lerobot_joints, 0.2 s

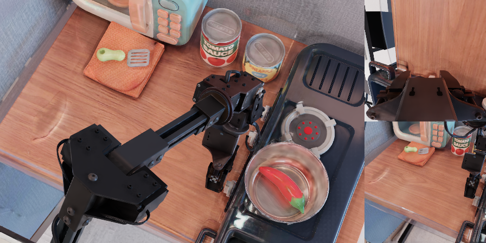R joints -16 33 -1 -10 86 -107, 295 -115 51, -49 -3 -87, 87 5 -49, 41. Camera 38 -182 854, 35 18 -92, 45 -89 0
{"j1.pos": -16.5, "j2.pos": 33.3, "j3.pos": -1.4, "j4.pos": -9.8, "j5.pos": 85.8, "j6.pos": -107.3, "grip.pos": 80}

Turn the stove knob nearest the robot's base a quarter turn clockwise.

{"j1.pos": -16.2, "j2.pos": 35.4, "j3.pos": -2.3, "j4.pos": -10.4, "j5.pos": 85.5, "j6.pos": -107.5, "grip.pos": 82}
